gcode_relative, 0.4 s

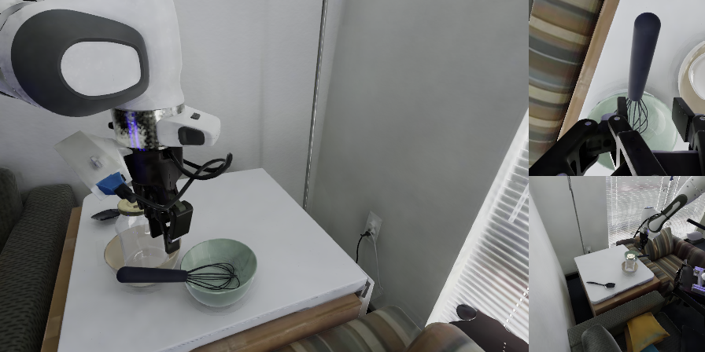R 561 -28 188, 0 1 -100, 23 97 1, 44. Camera 324 -347 498, 76 46 -46, 54 -84 5

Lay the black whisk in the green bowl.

G91 G1 X0.3 Y-0.1 Z-1.1 A0.0 B0.0 C-0.2 S44.2
